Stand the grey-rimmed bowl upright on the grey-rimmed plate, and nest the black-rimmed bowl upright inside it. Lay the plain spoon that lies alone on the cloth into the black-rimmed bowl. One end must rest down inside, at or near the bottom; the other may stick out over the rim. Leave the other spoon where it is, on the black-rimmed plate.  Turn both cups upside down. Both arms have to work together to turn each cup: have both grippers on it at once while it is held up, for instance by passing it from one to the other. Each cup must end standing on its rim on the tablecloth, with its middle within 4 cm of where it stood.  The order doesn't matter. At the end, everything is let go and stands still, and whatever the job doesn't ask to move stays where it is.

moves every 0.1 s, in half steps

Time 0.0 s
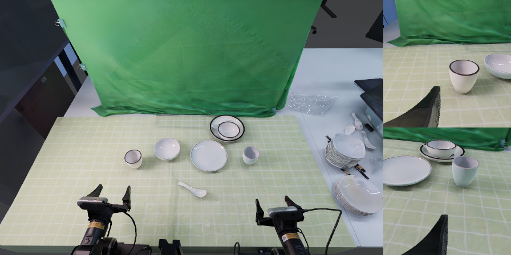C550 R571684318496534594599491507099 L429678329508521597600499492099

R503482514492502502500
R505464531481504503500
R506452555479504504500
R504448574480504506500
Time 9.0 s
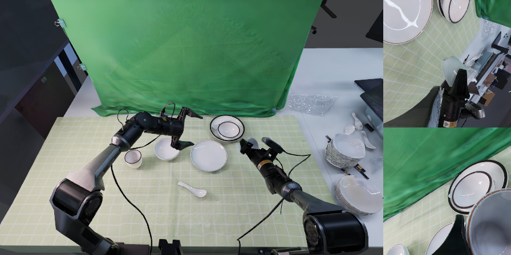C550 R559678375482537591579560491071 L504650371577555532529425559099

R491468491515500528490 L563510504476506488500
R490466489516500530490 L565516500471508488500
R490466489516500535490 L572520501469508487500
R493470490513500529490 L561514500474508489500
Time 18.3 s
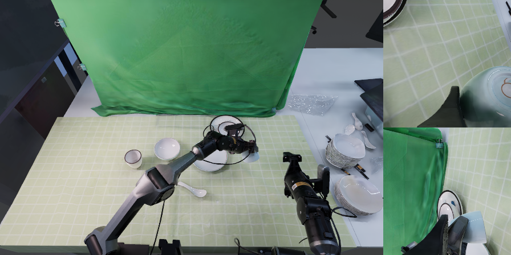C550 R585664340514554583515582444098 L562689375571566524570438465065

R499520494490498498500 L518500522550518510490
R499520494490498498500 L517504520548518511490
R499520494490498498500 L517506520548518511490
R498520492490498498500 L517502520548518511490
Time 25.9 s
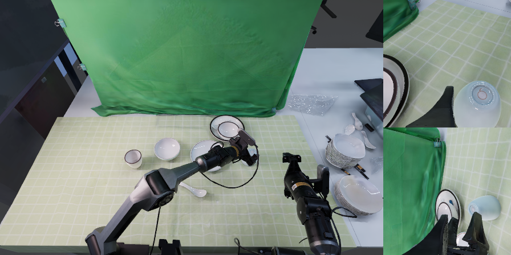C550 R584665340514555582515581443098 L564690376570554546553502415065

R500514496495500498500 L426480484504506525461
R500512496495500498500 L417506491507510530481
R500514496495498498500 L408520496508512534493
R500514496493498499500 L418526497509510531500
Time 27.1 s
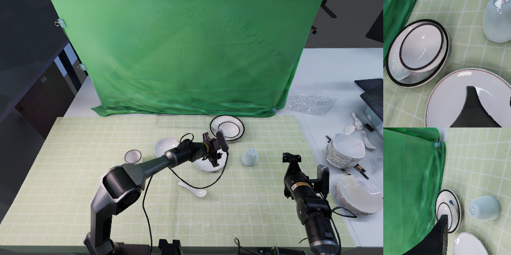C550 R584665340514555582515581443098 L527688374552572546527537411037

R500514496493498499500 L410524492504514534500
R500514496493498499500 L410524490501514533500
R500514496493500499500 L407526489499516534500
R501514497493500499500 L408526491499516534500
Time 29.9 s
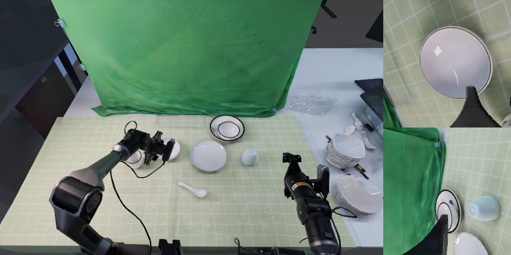C550 R584665340514555582515581443098 L463691374514592536465539415037

R500514496493498499500 L493518481490498503500
R500514496493498499500 L491518482490498503500
R500514496494498496500 L492516484490498503500
R500514496493500499500 L492516484490498503500
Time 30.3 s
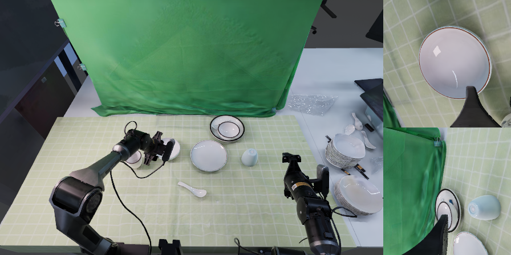C550 R584665340513555582516581443098 L463691374514592536465539415037

R501514497493500499500 L492516484490498503500
R500514496493500499500 L492516484490498503500
R500514496495498498500 L492516484490498503500
R500512496495498498500 L493514486490498503500
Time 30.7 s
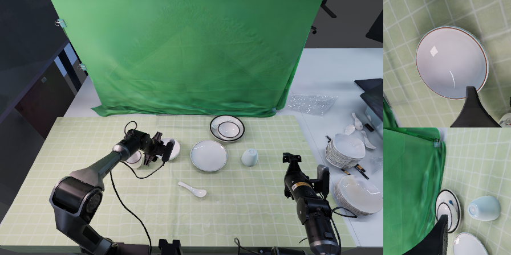C550 R584665340514555582516581443098 L463691373513593534465537414037

R500514496495498498500 L495512489494500501500
R500514496493500499500 L497508495
R501514497493500499500 L500508496
R501516497493500499500 L501506497
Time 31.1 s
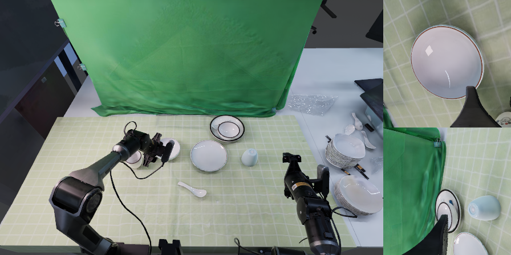C550 R584665340514555582515581443098 L462692372513594533465535413037

R500514496495500498500 L501506497
R500512496495500498500 L501504497
R500514496495498498500 L502504499
R500514496493498499500 L502504499
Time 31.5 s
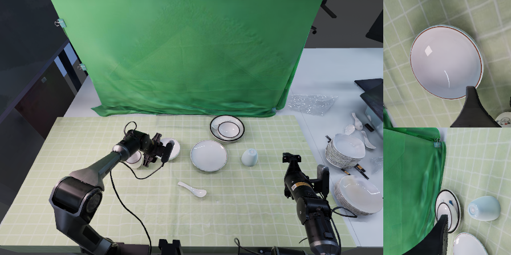C550 R584665340514555582515581443098 L462692372513594533465535413037

R498514496493498499500 L502504499
R500514496493500499500 L502504499
R501514497493500499500 L502504499
R503514496495500498500
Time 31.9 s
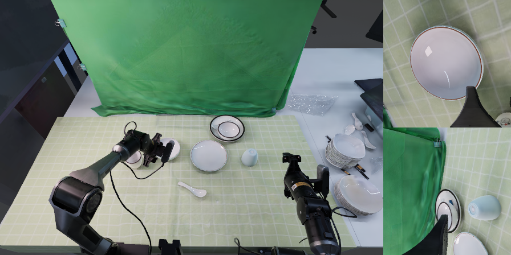C550 R584665340514555582515581443098 L462692372513594533464535413037

R502514495495500498500
R500512496495498498500
R484522522487494502460 L501528506
R469530545480488506460 L503552514498498501500
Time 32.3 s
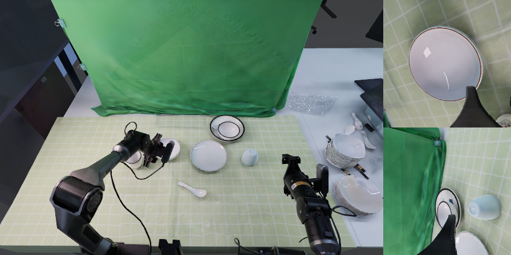C550 R583665341512557582516580442075 L462695372513594532464534413037

R464530557477488507460 L505560518
R460534563476486506471 L506556521
R458536567474488507484 L506548521
R460538561474490507495 L506542521
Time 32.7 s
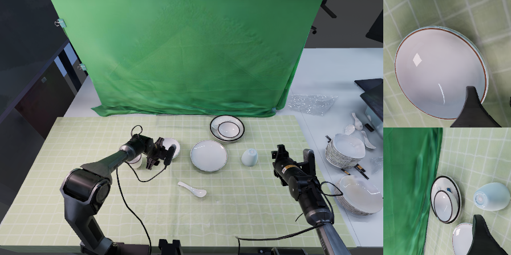C550 R577668353504565576517575436037 L463704374512594531465533413037

R459542559472492507500 L505536518502498499500
R457542560470492507500 L506532515
R458542558471492506500 L505528513
R458542558471494504500 L504520512
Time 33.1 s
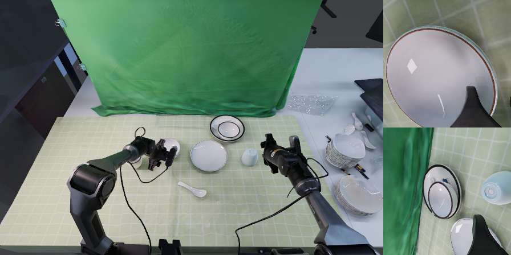C550 R570672365498574568518567428037 L463710376512594531465533412037

R456544559469496505500 L503516510
R459542555471496504500 L502512508
R460542554470496502500 L503506505501500502463
R459544555470498502500 L502502504501500502463
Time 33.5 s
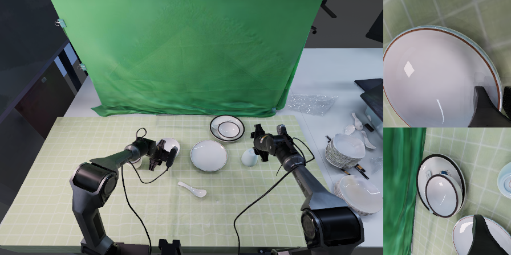C550 R564675375495580560518559422037 L464712377512594531465533412021

R459542551470498502500 L502500504502500499479
R459544551470498502500 L502498504502500499495
R457546551467498501500 L502498504503502501495
R459546548469500500500 L502498504503500501495
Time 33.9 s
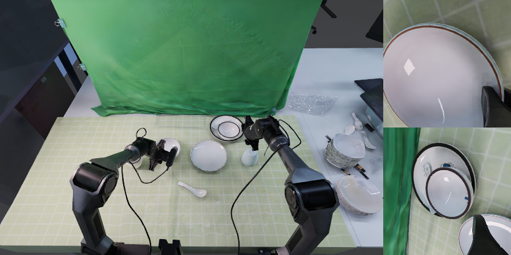C550 R557679388493587548519548414037 L463712377512594531466533412006

R459546548468500499500 L502498504
R458546549466500499500
R460544545468500499500
R474536520474502498500 L502482504
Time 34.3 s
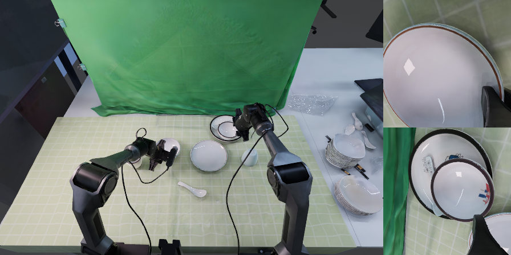C550 R550684399493593537519538409037 L463712377512594531466533412006

R487528497481502498500 L501468502
R495522487487502497500 L503448501
R500518487490500498500 L505432502
R500518487490500498500 L509430509505502497495
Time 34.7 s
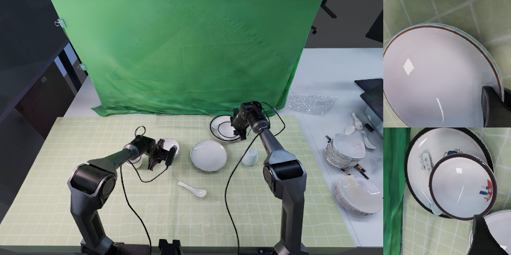C550 R549685400493594534518535408037 L463709375511595528466530411006

R500518487492500497500 L518434513507502496495
R500518487492500497500 L520442512507502496495
R501518488492500497500 L522448511508502498495
R501518488492500497500 L522452511508502498495
